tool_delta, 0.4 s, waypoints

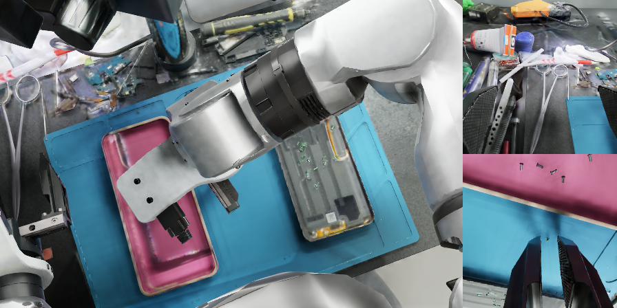R -17 733 130, 0 100 -1, -57 1 82, 12. L -211 661 110, -27 36 89, 95 -3 31, 82. Camera 745, 0 98 19, 100 0 0

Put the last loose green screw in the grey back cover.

R500499502500500500488 L500500500
